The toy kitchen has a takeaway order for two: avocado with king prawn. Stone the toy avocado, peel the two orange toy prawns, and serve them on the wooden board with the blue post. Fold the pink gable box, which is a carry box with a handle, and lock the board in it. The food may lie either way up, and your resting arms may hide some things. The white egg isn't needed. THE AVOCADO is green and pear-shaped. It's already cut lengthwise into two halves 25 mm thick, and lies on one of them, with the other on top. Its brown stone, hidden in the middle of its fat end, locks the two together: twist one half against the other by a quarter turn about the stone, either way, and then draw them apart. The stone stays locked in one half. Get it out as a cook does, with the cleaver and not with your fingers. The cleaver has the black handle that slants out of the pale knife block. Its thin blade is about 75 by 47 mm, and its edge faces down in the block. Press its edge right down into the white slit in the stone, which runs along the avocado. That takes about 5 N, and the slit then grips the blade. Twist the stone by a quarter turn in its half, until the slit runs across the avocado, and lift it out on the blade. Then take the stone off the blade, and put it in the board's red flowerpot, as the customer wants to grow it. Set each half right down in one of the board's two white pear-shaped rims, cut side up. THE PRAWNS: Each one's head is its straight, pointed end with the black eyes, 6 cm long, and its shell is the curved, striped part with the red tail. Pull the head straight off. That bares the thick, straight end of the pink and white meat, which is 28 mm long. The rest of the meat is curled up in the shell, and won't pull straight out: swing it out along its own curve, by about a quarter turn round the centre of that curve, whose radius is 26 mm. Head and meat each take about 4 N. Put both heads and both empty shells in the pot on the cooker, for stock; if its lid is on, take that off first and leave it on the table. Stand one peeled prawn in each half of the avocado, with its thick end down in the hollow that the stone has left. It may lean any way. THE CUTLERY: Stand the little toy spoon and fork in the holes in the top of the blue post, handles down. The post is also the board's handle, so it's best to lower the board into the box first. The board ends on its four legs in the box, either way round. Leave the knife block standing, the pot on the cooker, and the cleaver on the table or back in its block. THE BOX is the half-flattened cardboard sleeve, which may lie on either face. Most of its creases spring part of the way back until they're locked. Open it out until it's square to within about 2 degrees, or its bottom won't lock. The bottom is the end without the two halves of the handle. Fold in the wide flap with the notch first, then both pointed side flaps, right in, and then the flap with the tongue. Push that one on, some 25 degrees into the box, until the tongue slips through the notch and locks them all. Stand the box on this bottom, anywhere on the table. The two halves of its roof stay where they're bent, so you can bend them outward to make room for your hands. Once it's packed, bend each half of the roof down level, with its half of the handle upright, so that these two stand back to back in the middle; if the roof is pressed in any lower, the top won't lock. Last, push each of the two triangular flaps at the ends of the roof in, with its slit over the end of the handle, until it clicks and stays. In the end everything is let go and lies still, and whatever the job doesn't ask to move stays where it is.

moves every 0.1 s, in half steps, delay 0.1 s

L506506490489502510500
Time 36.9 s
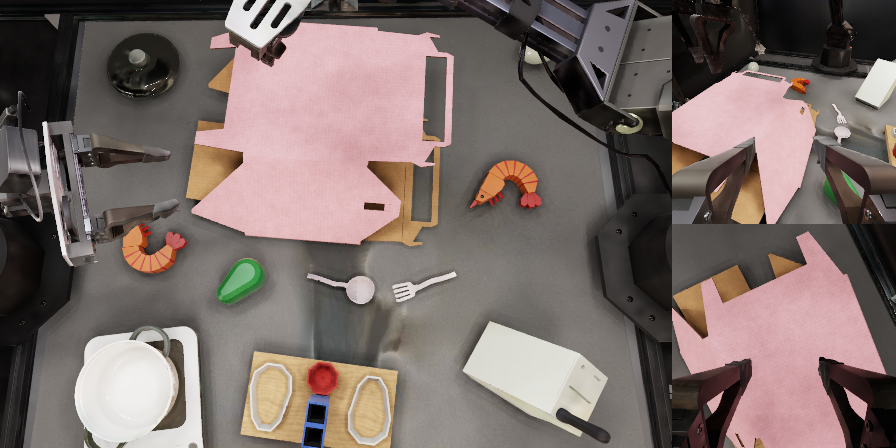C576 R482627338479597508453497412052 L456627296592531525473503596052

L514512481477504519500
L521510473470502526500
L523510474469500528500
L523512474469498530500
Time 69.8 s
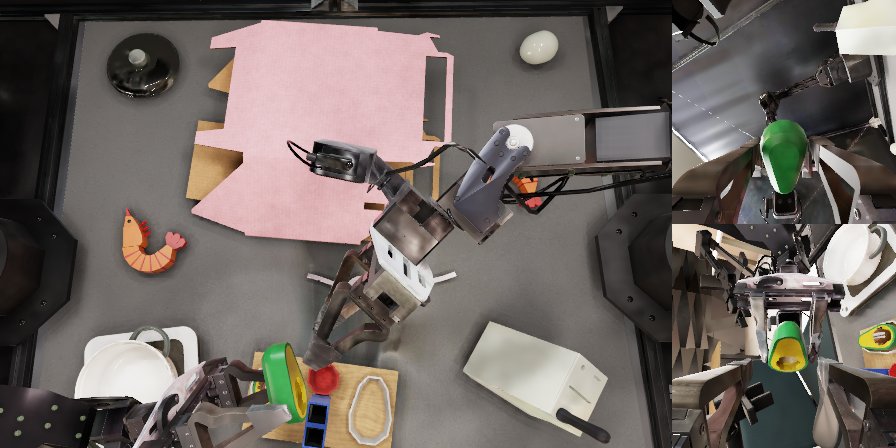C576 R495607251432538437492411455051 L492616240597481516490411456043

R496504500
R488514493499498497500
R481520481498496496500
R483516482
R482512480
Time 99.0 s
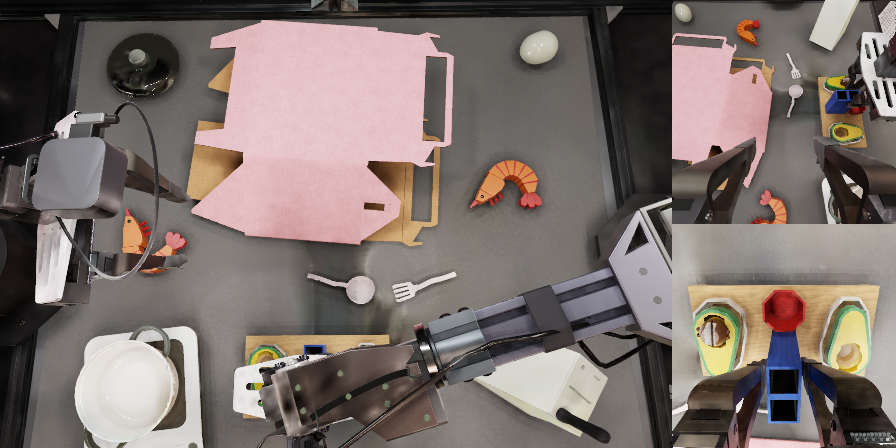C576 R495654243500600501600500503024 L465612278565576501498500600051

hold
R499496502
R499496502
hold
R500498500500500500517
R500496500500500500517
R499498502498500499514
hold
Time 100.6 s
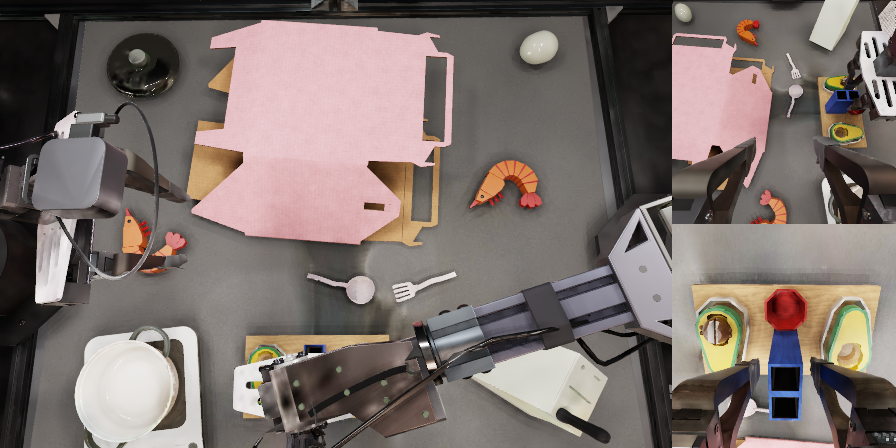C576 R496651244501600500600499504039 L465612278565576501498500600051

R552424507483476497500
R552456499485480493500
R561472496485478491500
R572476493483472489500
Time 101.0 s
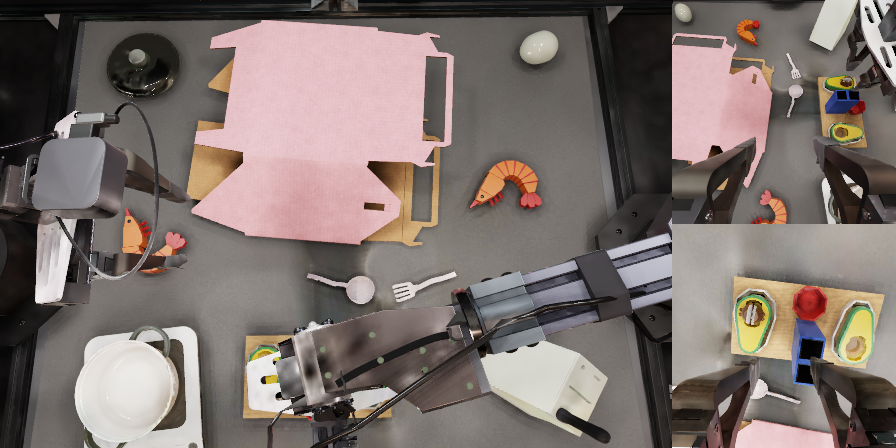C576 R503642245505600491598497518039 L465612278565576501498500600051

R583472491480466487500
R586472490478466486500
R588474491478466486500
R588476491476466485500
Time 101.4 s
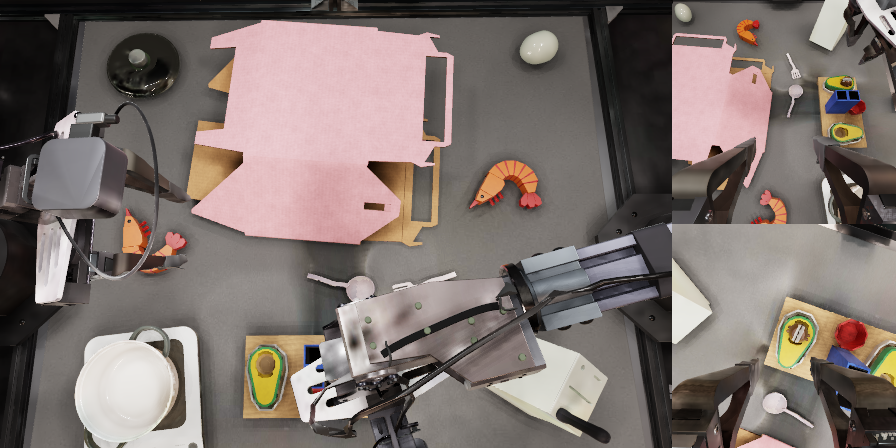C576 R519637243516597480590494543039 L465612278565576501498500600051

R588478491477466484500
R589478489479466485500
R592478489479466485500
R593478487479464485500
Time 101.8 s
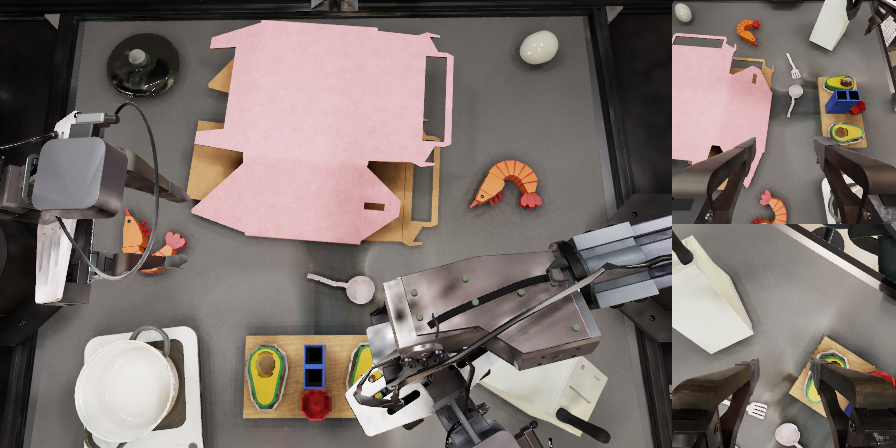C576 R533632241528592472578495563039 L465612278565576501498500600051

R562488491486478489500
R564488492487478487500
R575486490483470485500
R560488490487476487500
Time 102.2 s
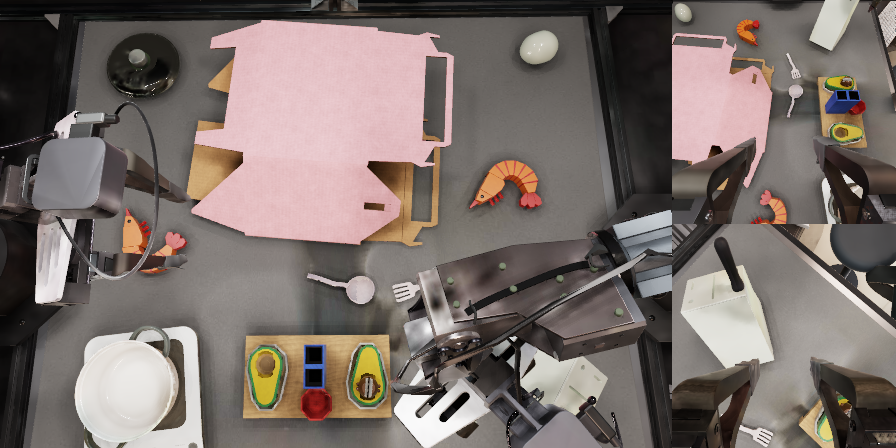C576 R542630240537588469568497573039 L465612278565576501498500600051

R564490488487476487500
R571492485485474486500
R564494488487478487500
R553508486492484490500
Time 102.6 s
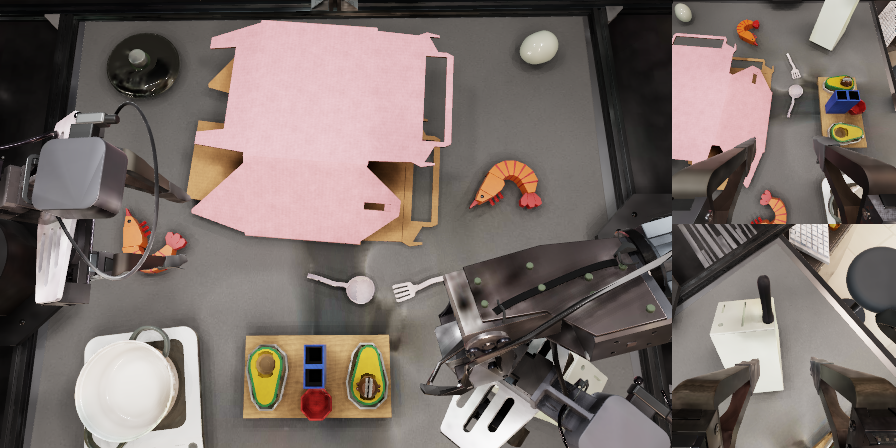C576 R552627239546583467557501582039 L465612278565576501498500600051

R543522487495490492500
R540524485497492493500
R536524487499494494500
R530520490499496494500
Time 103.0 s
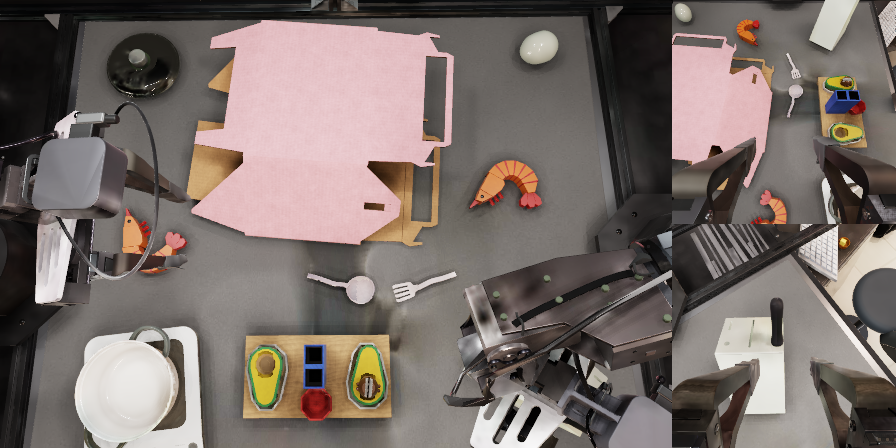C576 R558630237549581468553502585039 L465612278565576501498500600051

R527518491499496494500
R524516491499496494500
R523514493499496494500
R524514491499496494500
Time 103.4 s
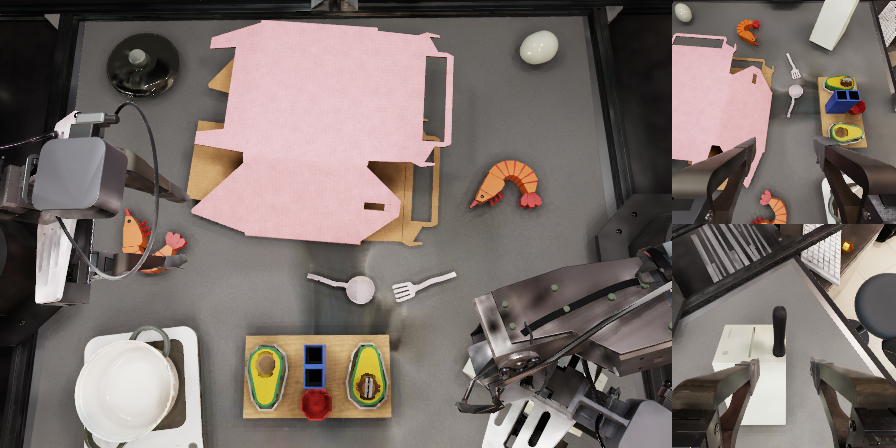C576 R560632236550581467552503585039 L465612278565576501498500600051

R523514493
R517510496
R514508497
R513506498
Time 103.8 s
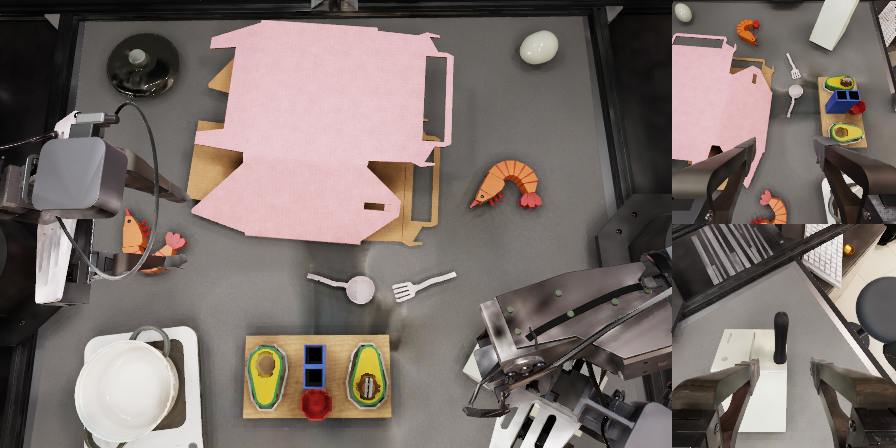C576 R561633235550580467551503586039 L465612278565576501498500600051

R511506497
R511506497
R511506497
R511506497
R511506497
R511506497
R511504497
R511506497
R511506497
R510506499
R511504497
R519516493
R527528491503500492500
R527526491501500494500
R524524491501498494500
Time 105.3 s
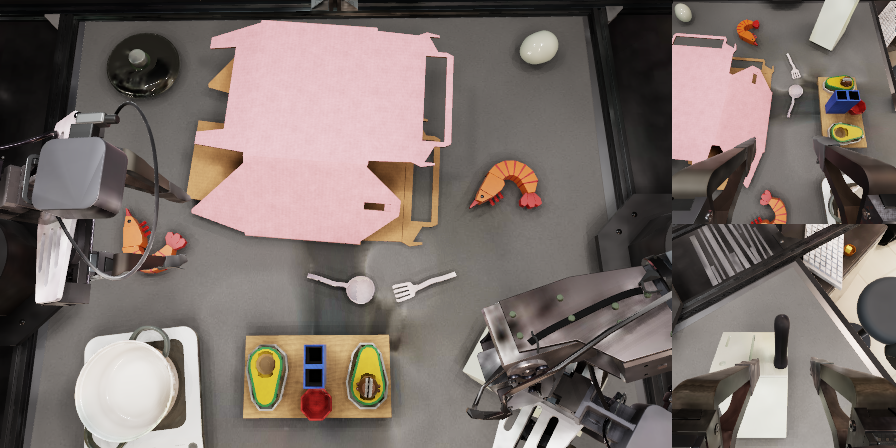C576 R563636234550580468552502586039 L465612278565576501498500600051

R523522493
R523522493
R518516494
R518516494
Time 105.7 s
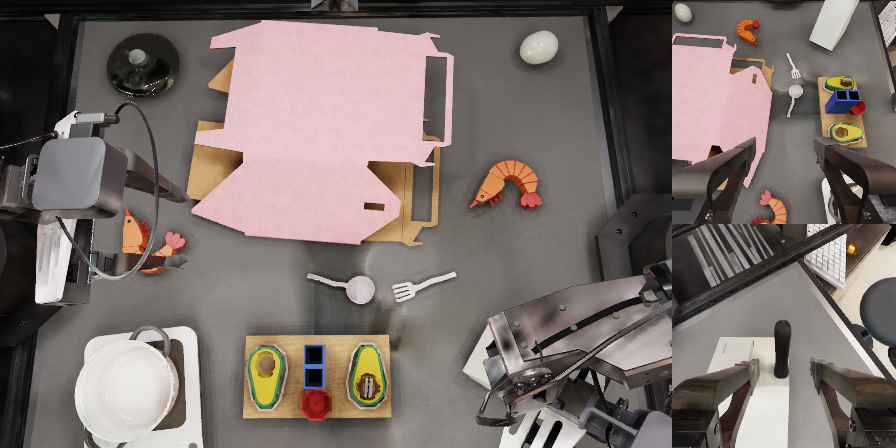C576 R565638233550580468551502586039 L465612278565576501498500600051

R520516494
R520520494
R519520493
R517514496
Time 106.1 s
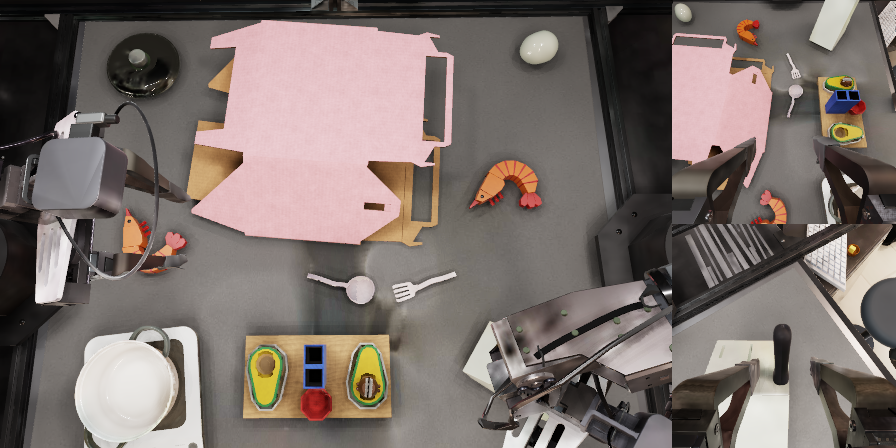C576 R566640233550580468551502586039 L465612278565576501498500600051

R515510498
R513508498
R513506498
R513506498
R513506498
R513506498
R513506498
R513506498
R513506498
R513506498
R513506498
R513506498
R499490506501500494500
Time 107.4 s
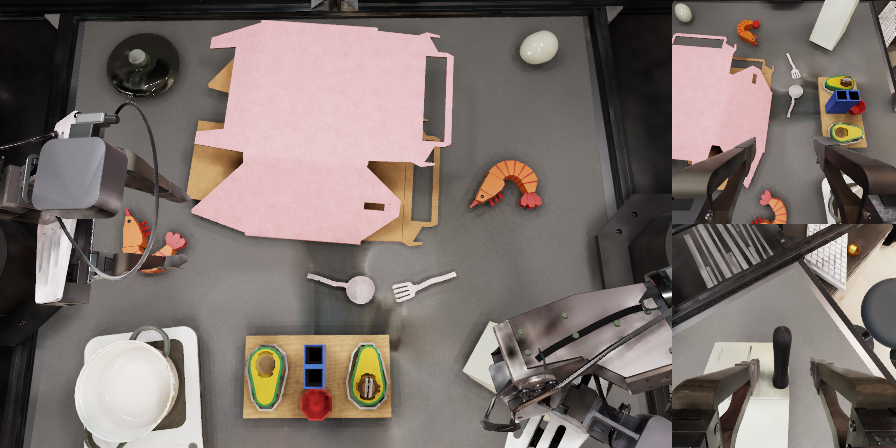C576 R567641232551580468551502586039 L465612278565576501498500600051

R482472514
R468460520
R466462524
R477476514526538481500
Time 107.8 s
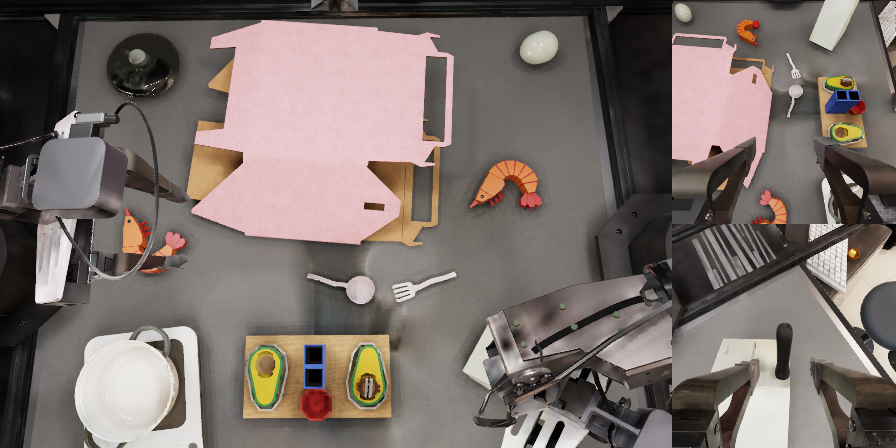C576 R563635235552579468550502586039 L465612278565576501498500600051

R489492507549574467500
R496502502561592458500
R496504502563594459500
R497504501563594459500
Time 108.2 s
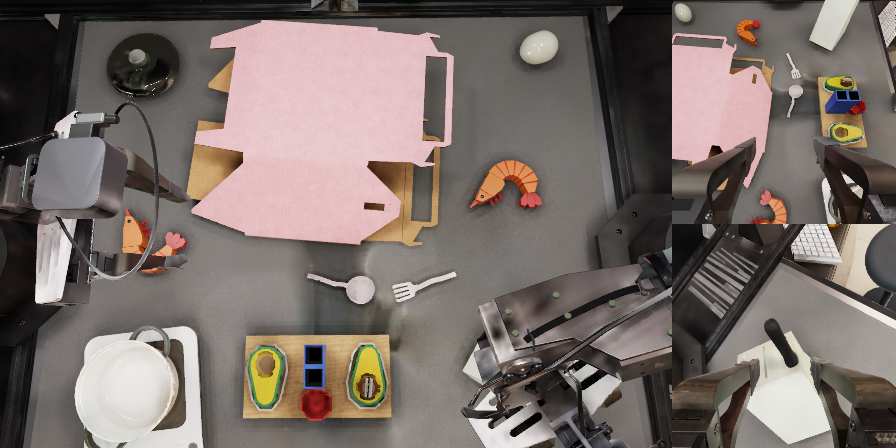C576 R562633235552579468584459535039 L465612278565576501498500600051

R496504500563596459500
R496504500563596459500
R496504500563594459500
R494504501563594459500
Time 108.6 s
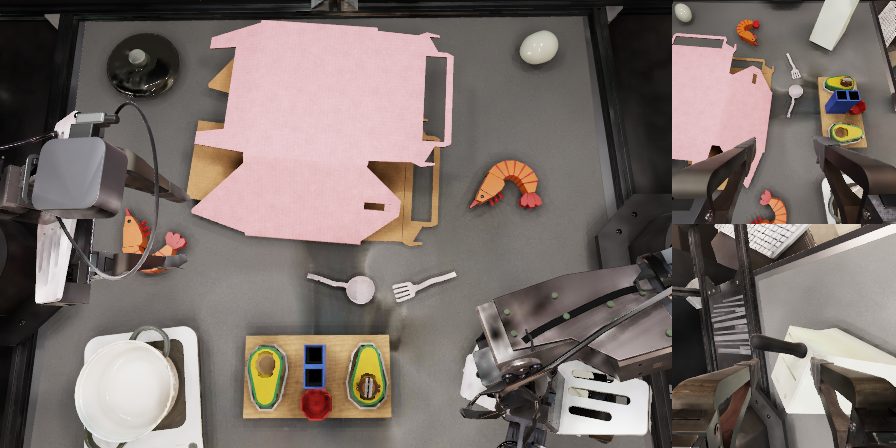C576 R562633234553579468569438463039 L465612278565576501498500600051

R494504499563594459500
R494504501563594459500
R496502500564594462500
R494502501565596460500
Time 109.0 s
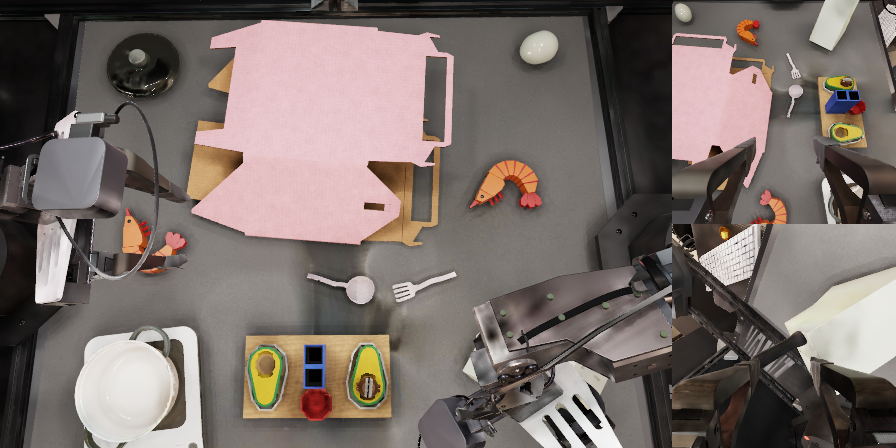C576 R562633234553578468514455412039 L465612278565576501498500600051

R494504501565596460500
R494504501562594461500
R494504501562594461500
R504512498539558475500
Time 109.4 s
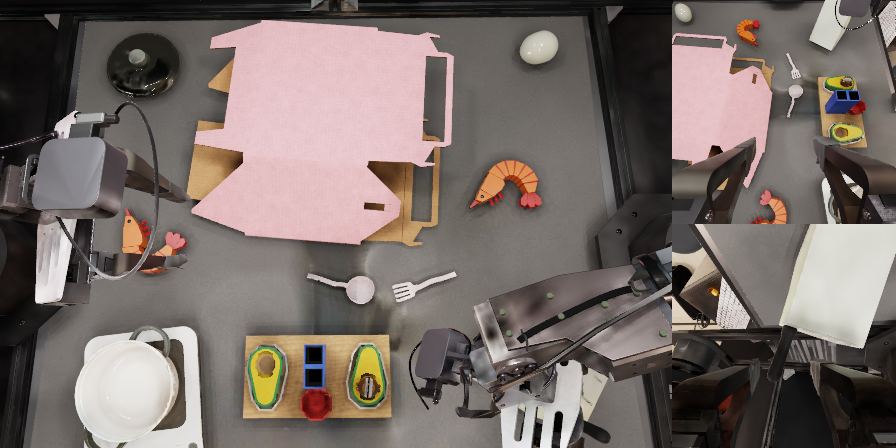C576 R561634234553578467454494411039 L465612278565576501498500600051

R513522494516524489500
R520526491505504496500
R522526490
R516518493
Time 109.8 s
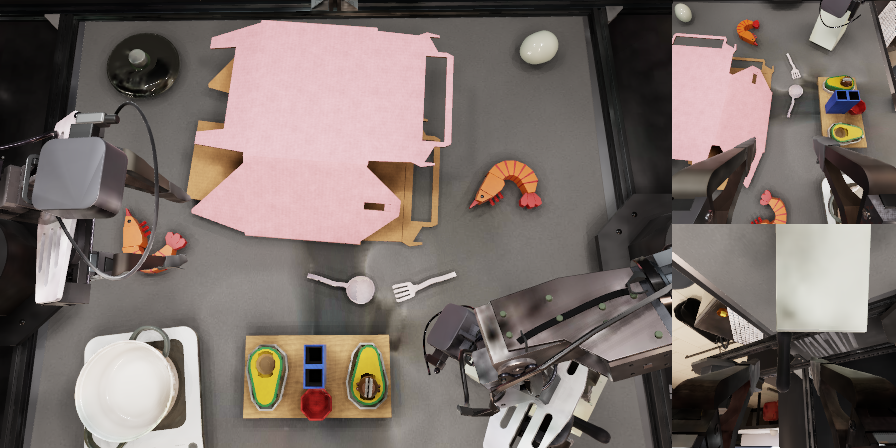C576 R563637233553578467449499414039 L465612278565576501498500600051

R513516494
R513516494
R514516497
R515514495
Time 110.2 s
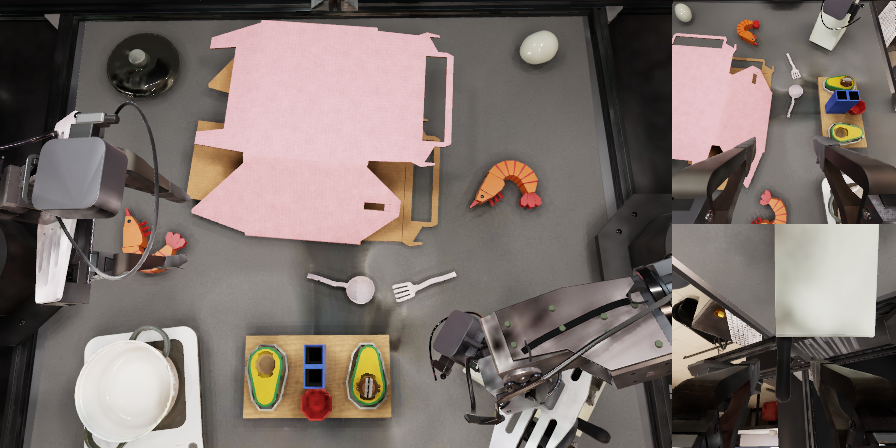C576 R565640232553578467449499414039 L465612278565576501498500600051

R512516496
R513514494
R512512496
R510508499
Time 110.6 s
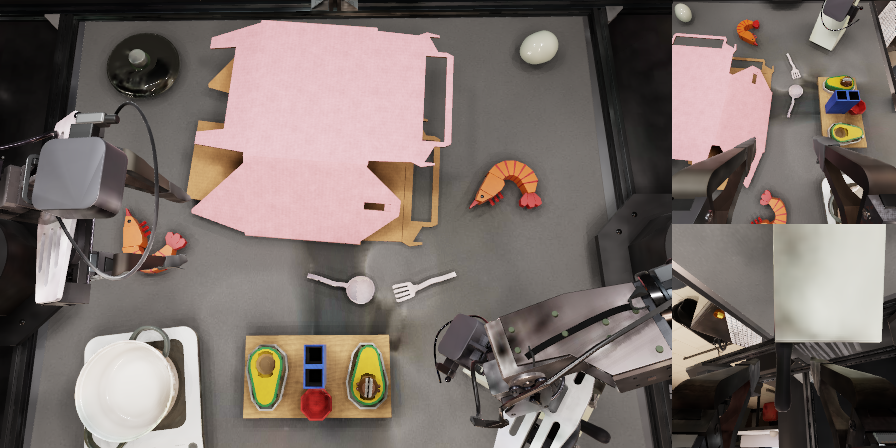C576 R566641231553578467449499414039 L465612278565576501498500600051

R506506499
R504504500
R504504500
R506504501
R504504500
R504504500
R504504500
R504502500
R504504500
R503504502
R503502502
R504502500
R504502500500500500461 L505520480500502500485
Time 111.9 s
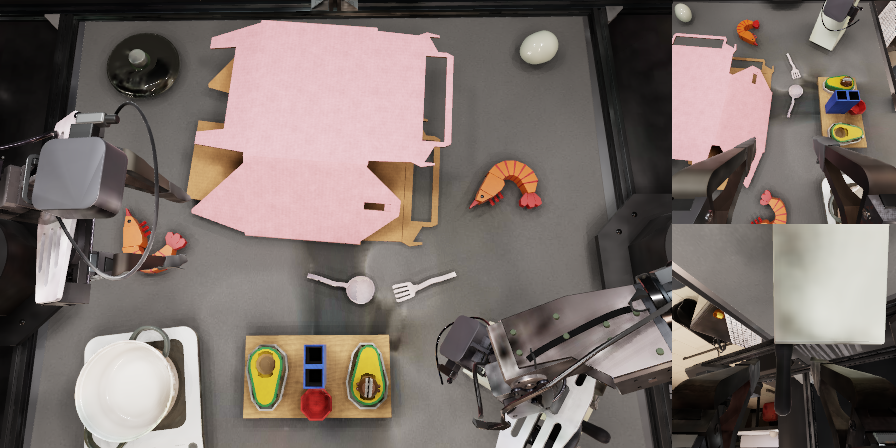C576 R566642231553578467449499414032 L466612278565576501498501600048

R503502499500500500461 L509542459502502501485
R503500499500500500475 L513560442502504501491
R502500501500500500490 L507542455
R502502501500500500490 L510544461
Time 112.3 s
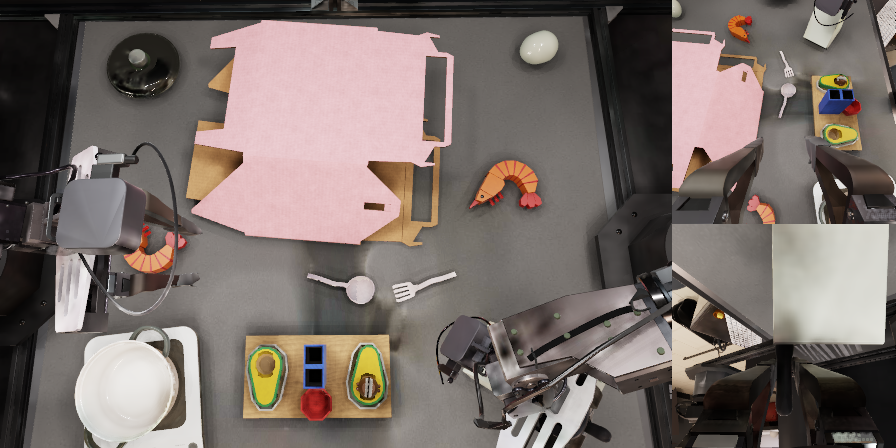C576 R566642231553578467449499414011 L468619270565576500499501600037

R502502501500500500490 L513552456
L517556447
L517556442
R503502502 L519560443
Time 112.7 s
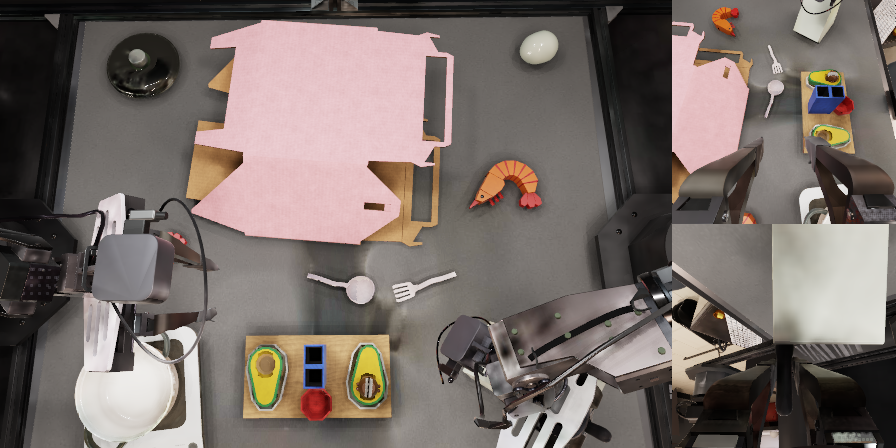C576 R566642231553578467449499414011 L471627263565576500498502600036

L517556447
L518554445
L521552443504502498500
L520546444
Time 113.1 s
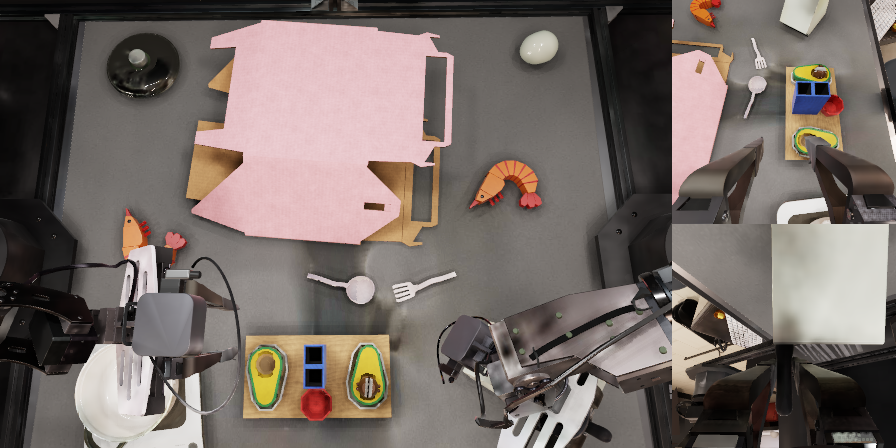C576 R566642231553578467448499414011 L475637253564577501497502600036

R506484494 L520548444504506498500
R510466487501500503490 L522548445502504497500
R511460486 L520540453
R515452483 L511548467504506498500
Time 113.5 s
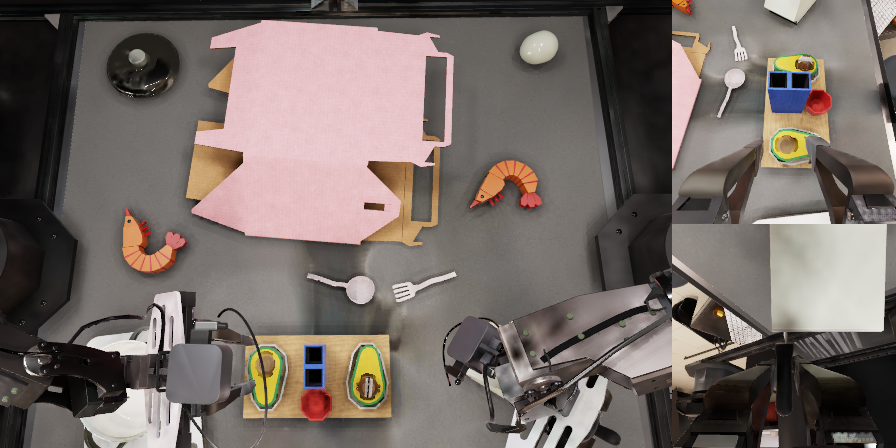C576 R568638230553578467449499414011 L478647244564577501497501600036

R519446481 L505560480
R512460484 L500544488
R513456482 L495542497504504500500
R516450482 L493542500
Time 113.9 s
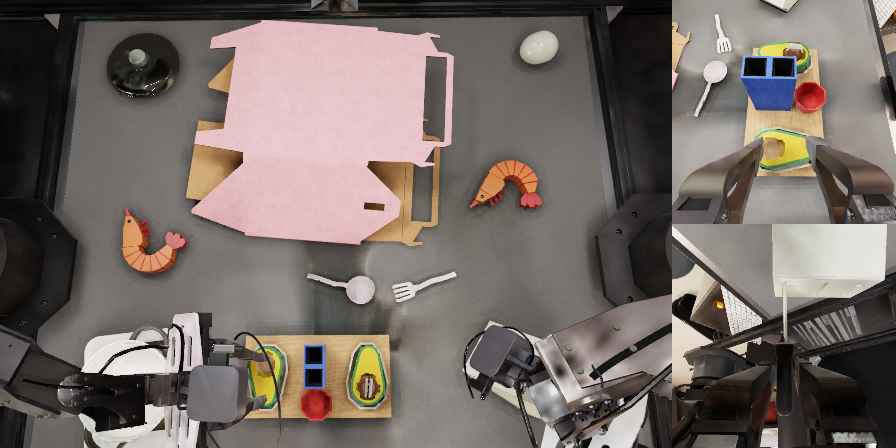C576 R572632228553579467449499414011 L479655242564576501498501600036

R525434478 L493540500
R529426476 L493530500
R524436477 L494518501
R495448492495484508490 L489516503
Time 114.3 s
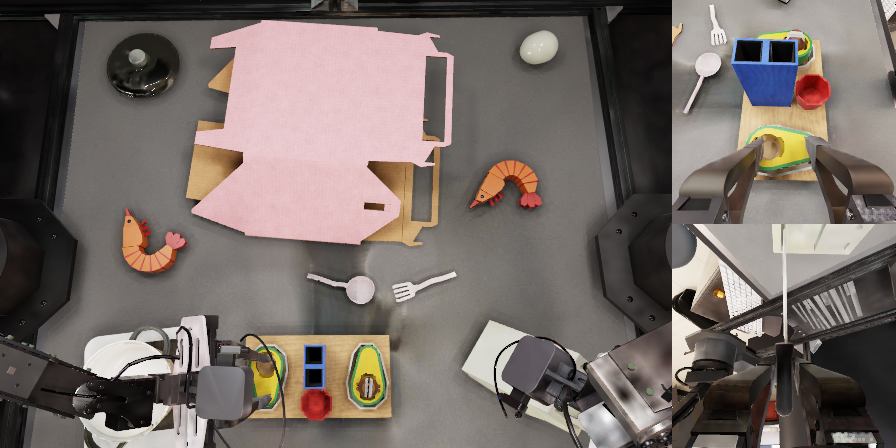C576 R577620225552579468450498413011 L480659241566575500498502600036

R471454505492472516490 L486516503
R453462515490466520490 L487514506
R446470518491464523490 L485514505
R441478522491464523490 L485514505
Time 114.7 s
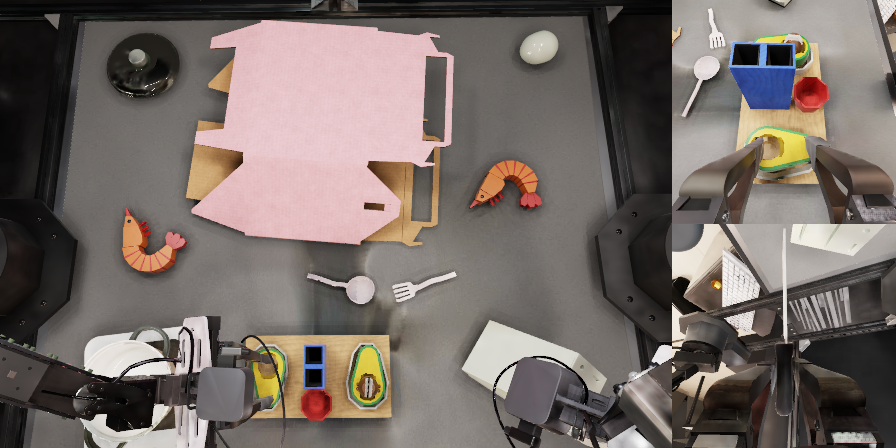C576 R572614226549583473468488406011 L480659241566575500498502600036

R441482522491466523490 L485514505
R441488522491466523490 L485514505
R441492522492466521490 L485514505
R441496522491466523490 L486514503
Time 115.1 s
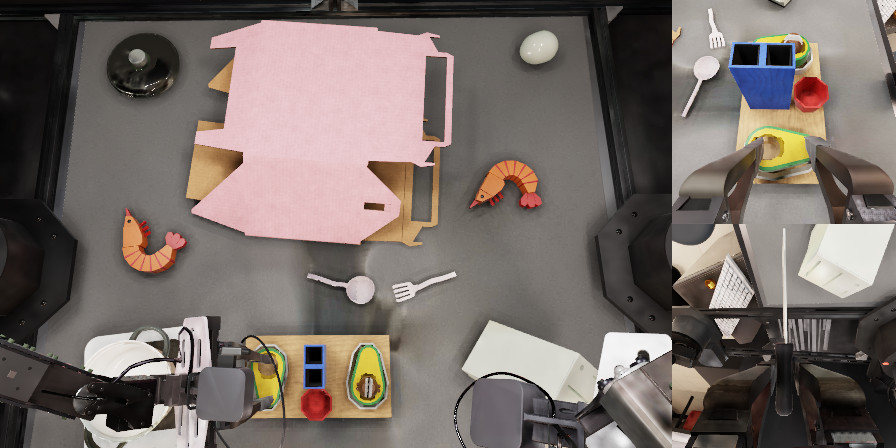C576 R564611230544587478493479402011 L480659241566575500498502600036

R440500524491466523490 L485514505
R439502523491466523490 L485514505
R439506523491466523490 L485514505
R440506521490466524490 L485514505
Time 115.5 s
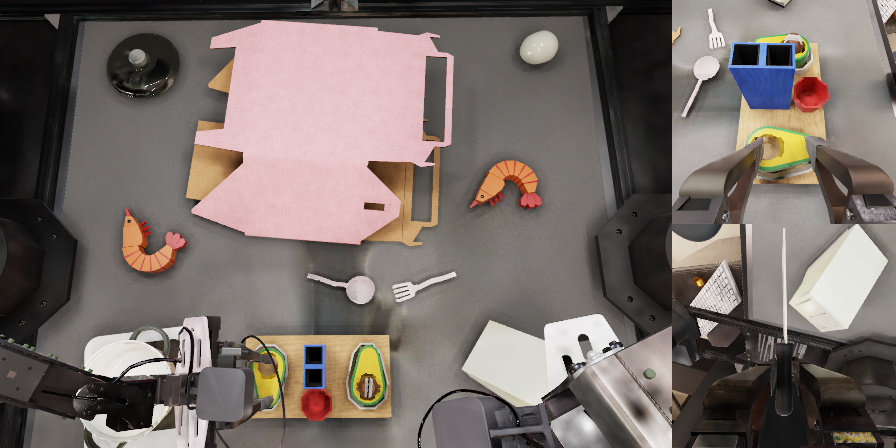C576 R556612234537591482519473406011 L480659241566575500498502600036

R440508521490466524490 L485514505
R439510523490466524490 L485514505
R440512521490466524490 L485514505
R439514523491466525490 L485514505
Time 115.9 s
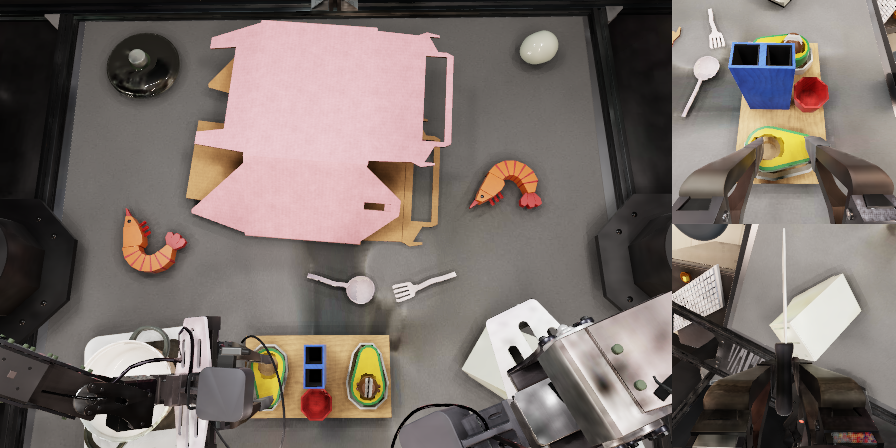C576 R547613238528594483544471415011 L480659241566575500498502600036

R439516523491466525490 L485514505
R440520524491466523490 L485514505
R443524524489466521490 L486514503
R443526524489466521490 L485514505
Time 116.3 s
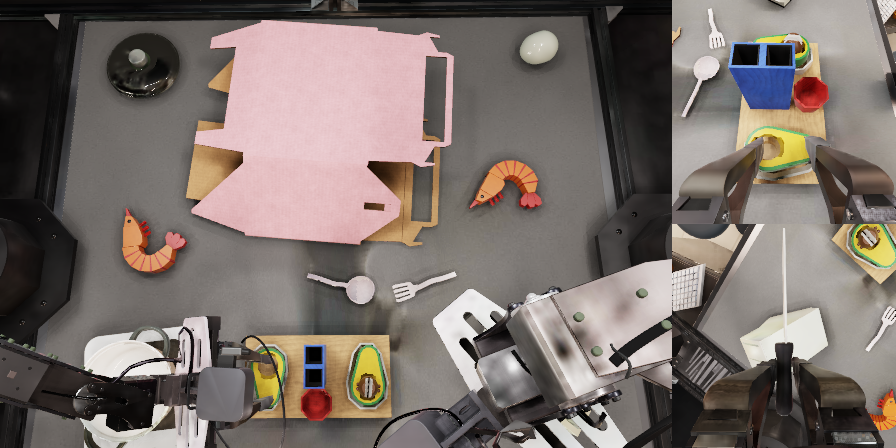C576 R539617242520596482567474430011 L480659241566575500498502600036

R443528524491466523490 L485514505
R446532523492466521490 L485514505
R446536523490468520490 L485514505
R447540521489468521490 L485514505
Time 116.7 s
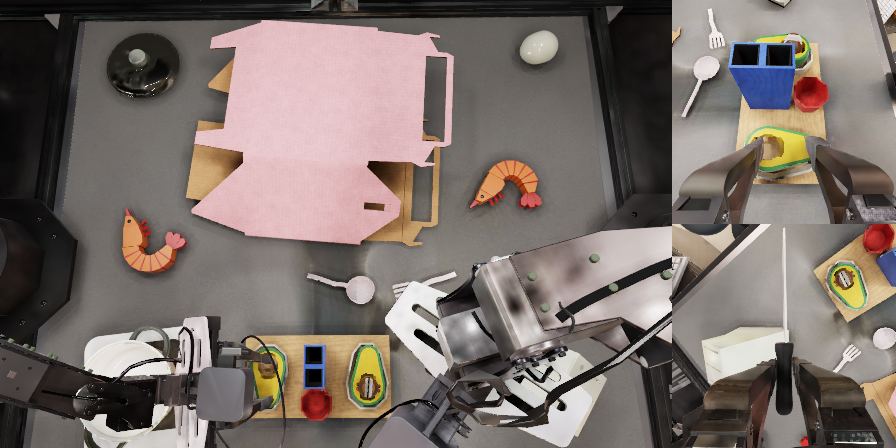C576 R529622246509597479586481452011 L480659241566575500498502600036

R446544523489468521490 L485516505
R448550524489466521490 L485514505
R446552523487466520490 L483516504
R448560524488468519490 L485514505
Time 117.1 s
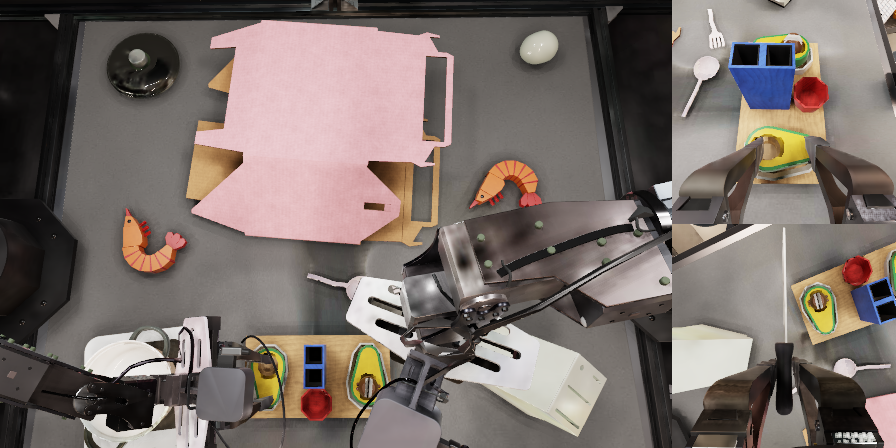C576 R521630250502596473597491475011 L480659241566575500498502600036

R451560522489470517490 L485514505
R465546514493482512490 L485514505
R479542508496490507490 L485514505
R486542503497494505490 L485514505
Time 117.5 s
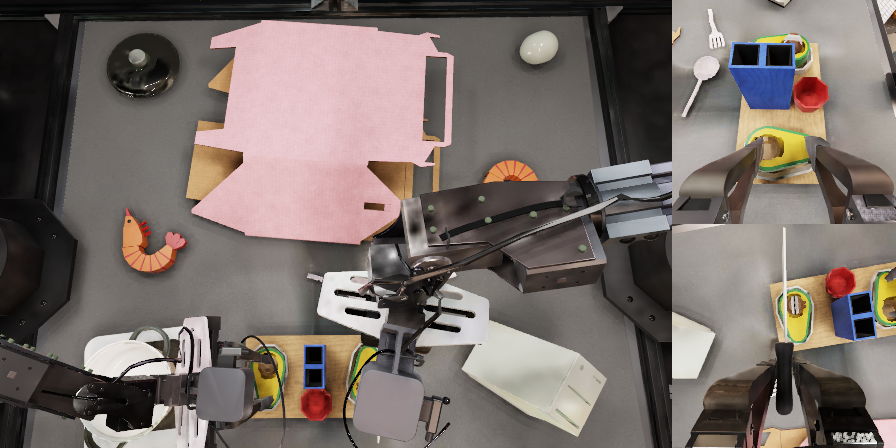C576 R515638253498595470599498488011 L480659241566575500498502600036

R489542503 L486514503
R491536504497498501490 L485514505
R492530505 L485514505
R495524504497500501490 L487514506
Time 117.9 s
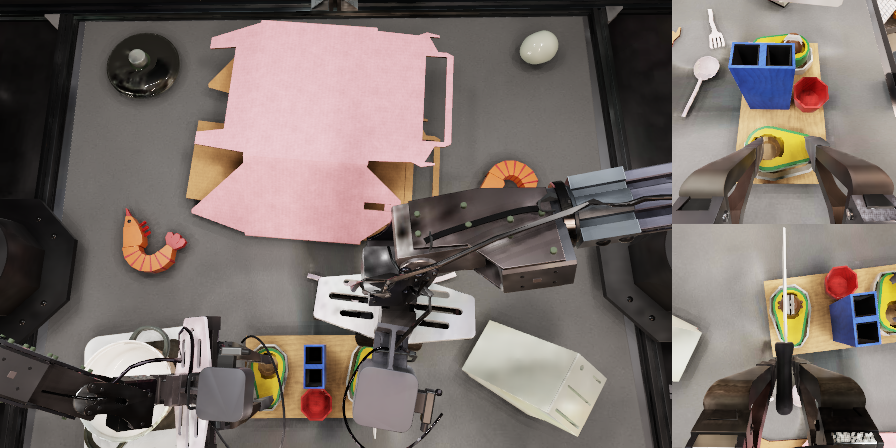C576 R514643253498595469600499490011 L480659241566575500498502600036

R493522503 L485514505
R493520503499498502490 L485514505
R494522506 L485512505
R495520504 L485516505
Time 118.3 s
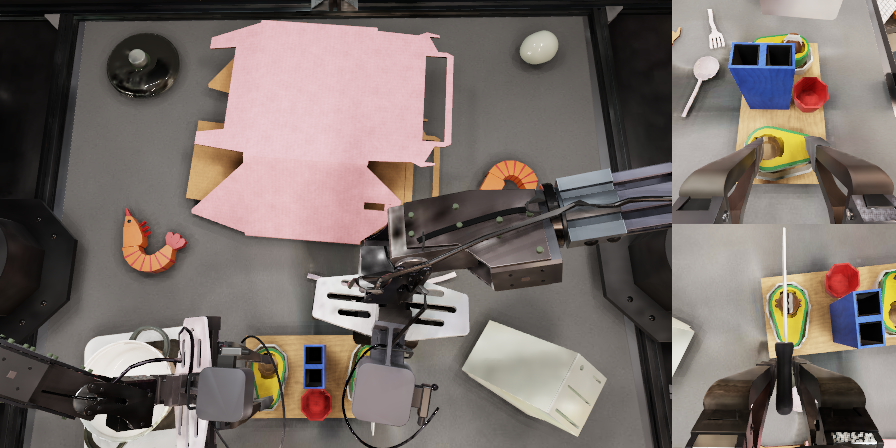C576 R514646253497595469600501492011 L480659241566575500498502600036

R495514504 L485514505
R496508502 L487514506
R496504502 L485514505
R499504502 L485514505
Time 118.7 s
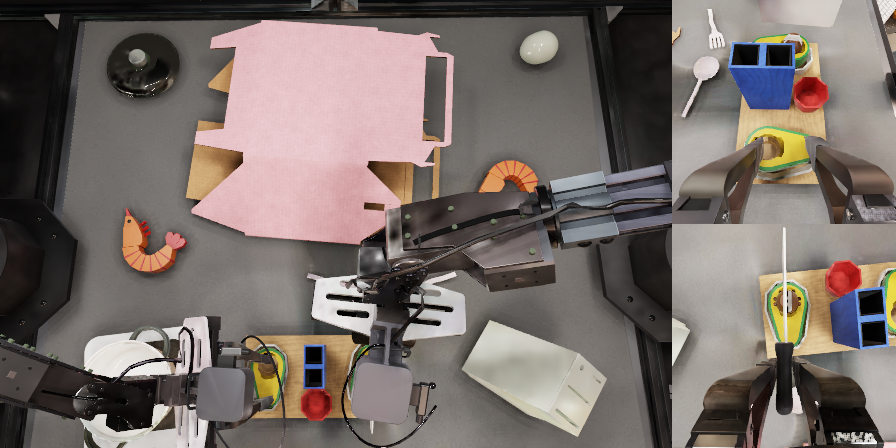C576 R514648253497595468600500492011 L480659241566575500498502600036

R499504502 L485514505
R499504502 L485514505
L485514505
R499502502 L485514505
L485514502
L485514505
L485514505
R496502502 L485514505
L485514505
L485514505
L485514505
L485514505
L485514505
L485514505
L485514505
R497504498 L485514505
R497510498498498503490 L485514505
R497516498 L486514508
R503520499 L485514505
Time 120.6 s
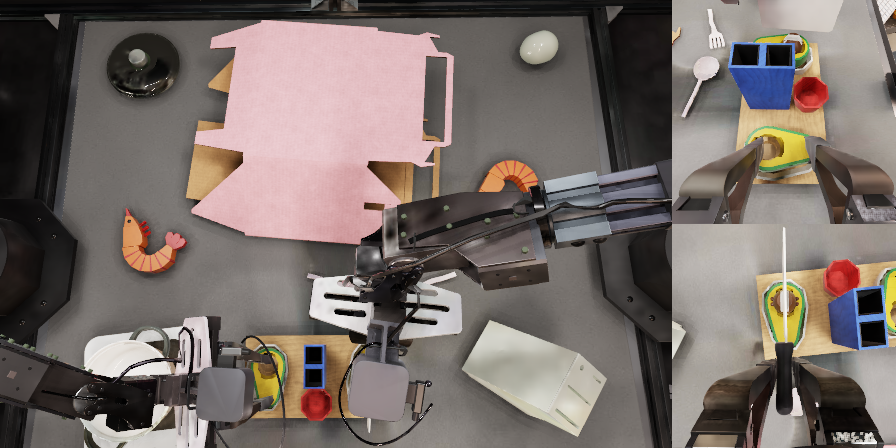C576 R512649253496594468600502493011 L480659241566575500498502600036

R504524500 L485514505
R504524500 L485514505
R506522501 L485514505
R508522503 L485514502
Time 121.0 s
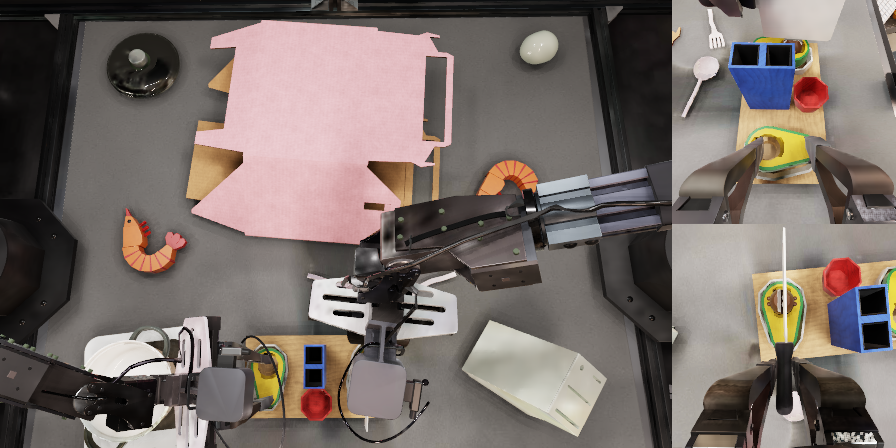C576 R512652253496594467600502493011 L480659241566575500498502600036

R507522504 L485514505
R506522501 L485514505
R505520503 L485514505
R507516504 L485514505
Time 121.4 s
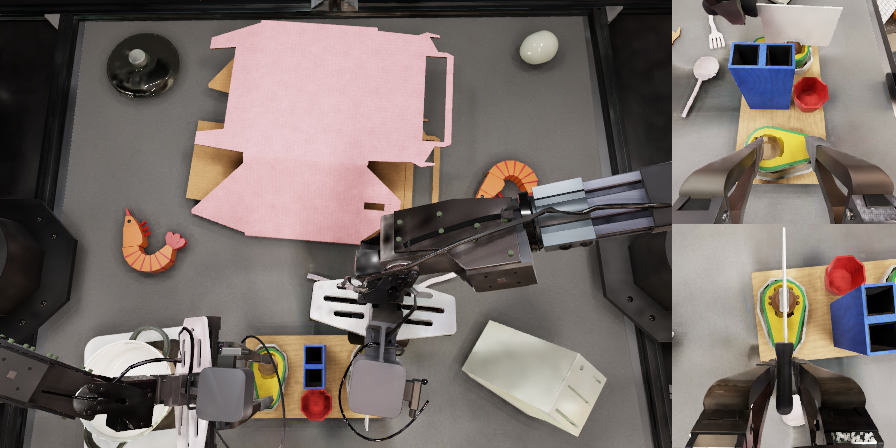C576 R512654253496594467600502492011 L480659241566575500498502600036

R508510503 L485514505
R506508501 L485514505
R507508504 L485514505
R505508503 L485514505
R507510504 L485514505
R508510503 L485514505
R508508503 L485514505
R508510503 L485514505
R508510503 L486514503
R508510503 L486514503
R508508503 L485514505
R508508503 L485514505
R503504502 L485514505
R503504502 L485514505
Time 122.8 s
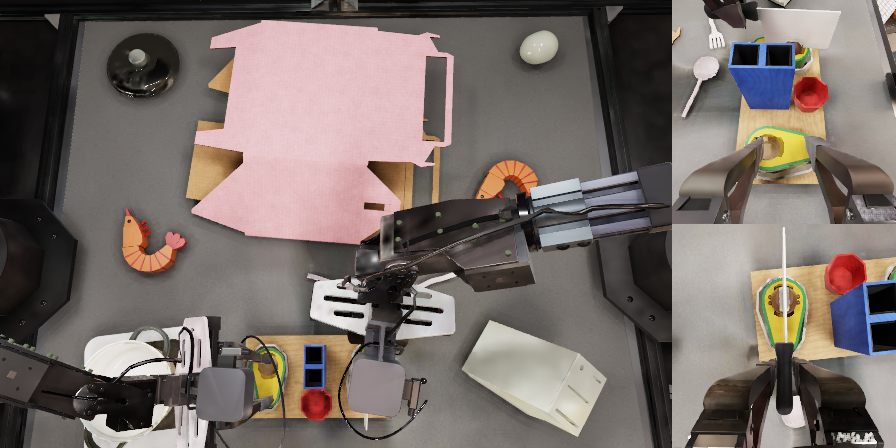C576 R512655253495594467600502491011 L480659241566575500498502600036

R504506500 L485514505
R503504502 L485514505
R503506502 L485514505
R506506501 L485514505
R506506501 L485514505
R504504500 L485514505
R504506500 L485514505
R506506501 L485514505
R503504502 L486514503
R504504500 L486514503
R511498497501516498490 L486514503
R518490494502530501490 L485514505
R520490494502540501490 L485516505
R523494493502542501490 L485514505
R521494492499542502490 L484514507
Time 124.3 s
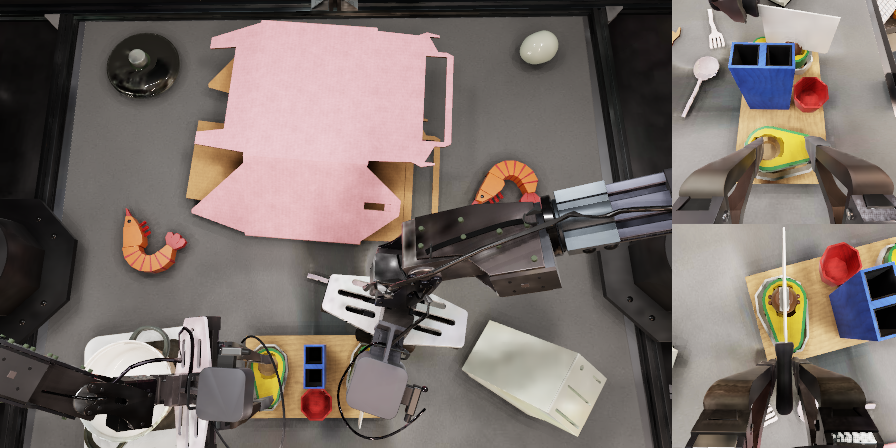C576 R515655252489594469595501470011 L480659241566575500498502600036

R521494489499540502490 L485514505
R521496489501540503490 L485514505
R520496487502542501490 L485514505
R519496484500542500490 L485514505
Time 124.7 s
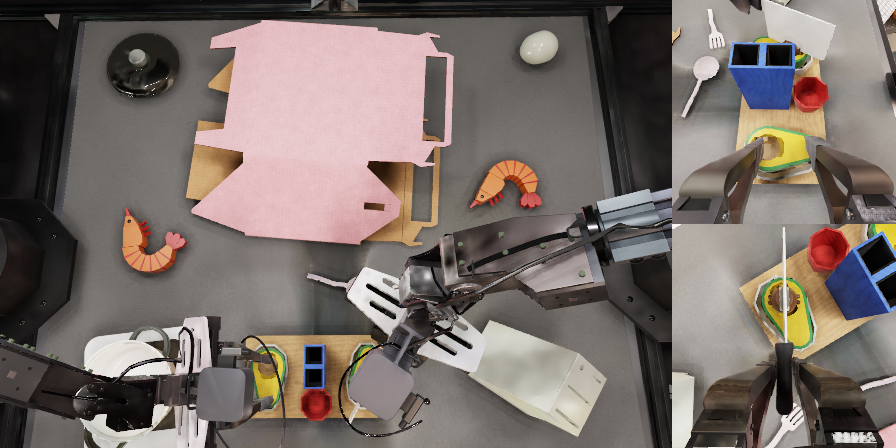C576 R518655250480594473581501442011 L480659241566575500498502600036

R519498484500540500490 L485514505
R518496483501540503490 L485514505
R516498482501540503490 L485514505
R515496479501540503490 L485514505
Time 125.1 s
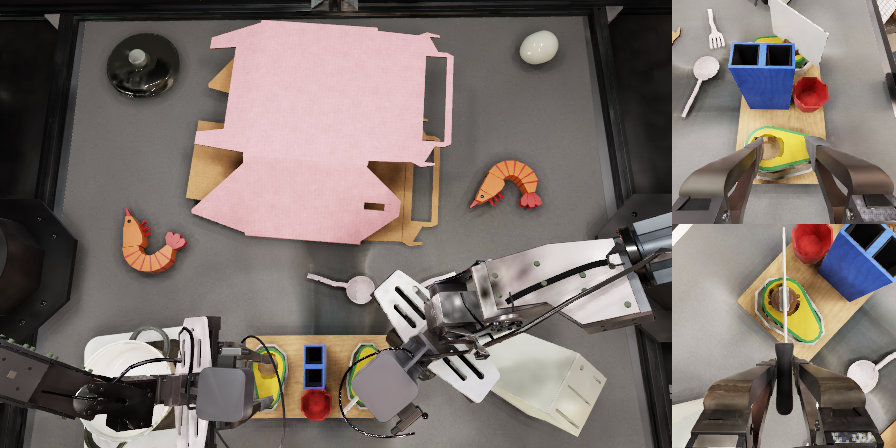C576 R521655248474594479565501424011 L480659241566575500498502600036

R514496478501538503490 L485514505
R514498478502538501490 L485514505
R512498477500538500490 L486514503
R509498475502538501490 L485514505
